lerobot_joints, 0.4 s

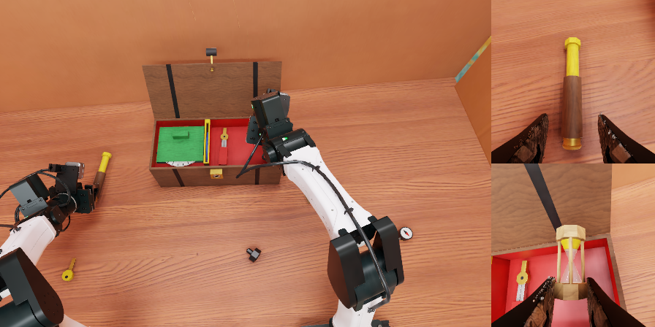R joints 18 111 92 -29 9 28, 509 -116 186, 68 6 -73, -15 -97 -21, 26. L joints 25 108 59 -3 24 28, 433 382 65, 69 -13 -71, -18 -98 0, 50. Camera 62 -36 909, 43 -3 -90, -9 -100 -1
{"right_j1.pos": 18.0, "right_j2.pos": 110.8, "right_j3.pos": 91.6, "right_j4.pos": -29.1, "right_j5.pos": 8.5, "right_j6.pos": 27.7, "right_grip.pos": 27, "left_j1.pos": 25.4, "left_j2.pos": 107.7, "left_j3.pos": 59.1, "left_j4.pos": -3.2, "left_j5.pos": 24.2, "left_j6.pos": 27.7, "left_grip.pos": 52}

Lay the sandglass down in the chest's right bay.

{"right_j1.pos": 20.2, "right_j2.pos": 111.2, "right_j3.pos": 88.3, "right_j4.pos": -23.4, "right_j5.pos": 14.5, "right_j6.pos": 20.5, "right_grip.pos": 22, "left_j1.pos": 25.4, "left_j2.pos": 107.7, "left_j3.pos": 59.1, "left_j4.pos": -3.2, "left_j5.pos": 24.2, "left_j6.pos": 27.7, "left_grip.pos": 52}
